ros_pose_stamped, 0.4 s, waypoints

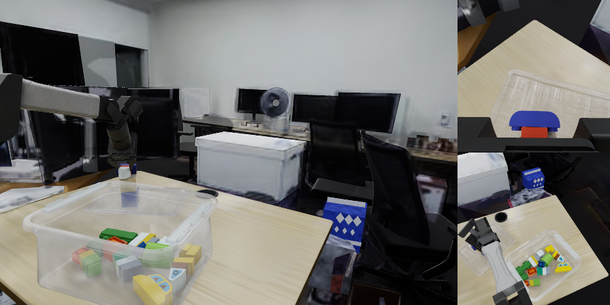R 558 180 132, 47 55 -69, 75 -66 -1, 28. Camera 75 -589 401, 79 57 -23, 60 -80 3
pose: {position: {x: 0.5578, y: 0.1799, z: 0.1324}, orientation: {x: -0.837, y: -0.377, z: -0.359, w: 0.168}}
gripper: {position: 0.0284}

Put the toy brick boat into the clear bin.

pose: {position: {x: 0.4707, y: 0.0873, z: 0.2318}, orientation: {x: -0.872, y: -0.250, z: -0.406, w: 0.111}}
gripper: {position: 0.0000}
